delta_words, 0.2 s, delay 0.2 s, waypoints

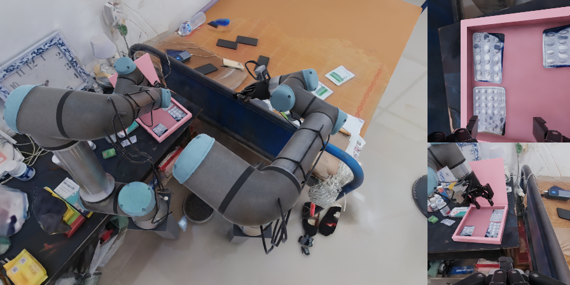R 108 776 629, -70 65 30, 52 18 83, 1. L -279 968 745, 18 97 19, -68 26 -69, 72. Camera 1042, 1 88 47, 100 -2 0

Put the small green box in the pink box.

R right 0 tipaway 0 open 1 L left 77 up 2 near 133 tipnear 3 cw 6 tipleft 4 open 1
